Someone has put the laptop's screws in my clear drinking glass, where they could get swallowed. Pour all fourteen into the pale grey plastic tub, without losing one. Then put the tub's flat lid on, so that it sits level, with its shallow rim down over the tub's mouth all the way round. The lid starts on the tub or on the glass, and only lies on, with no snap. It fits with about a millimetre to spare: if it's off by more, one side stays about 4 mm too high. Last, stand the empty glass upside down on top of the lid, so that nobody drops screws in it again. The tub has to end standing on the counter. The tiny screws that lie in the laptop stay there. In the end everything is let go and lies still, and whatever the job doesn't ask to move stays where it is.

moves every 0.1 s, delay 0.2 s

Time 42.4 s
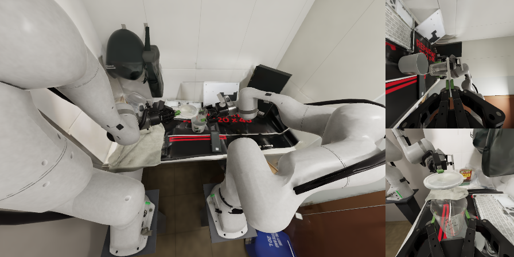C550 R518640390404521482481500598066e627572305 L489622380589509545508400505005e439513289

L491499496499498501495
L492499496499498500495
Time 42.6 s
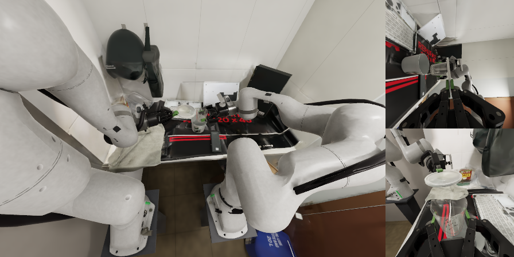C550 R518640390404521482481500598066e627572305 L486622378588509547508400505005e438513287

L493499496500498500495
L493499496
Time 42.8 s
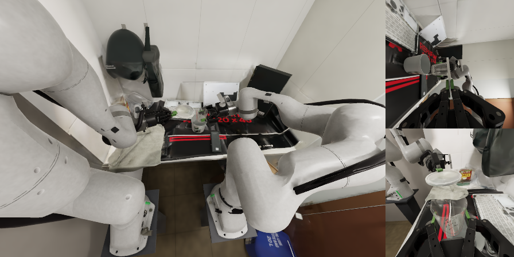C550 R518640390404521482481500598066e627572305 L484622378587510549508401505005e438512285

L493499496500498501495
L494500497
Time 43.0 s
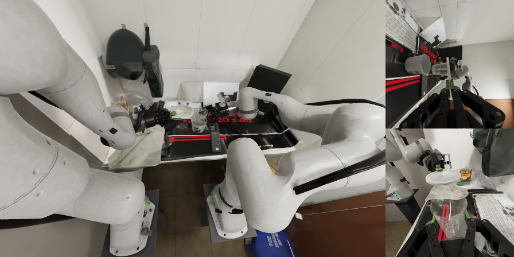C550 R518640390404521482481500598066e627572305 L483622377586510550508400505005e437512284

L498499498
hold
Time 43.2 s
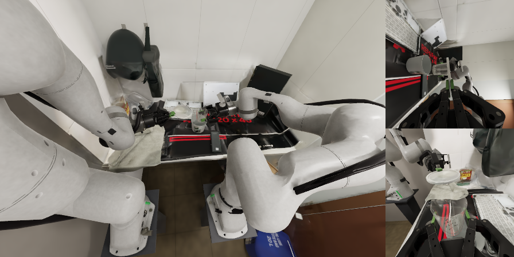C550 R518640390404521482481500598066e627572305 L482622377585511551509401506005e437512283

hold
hold
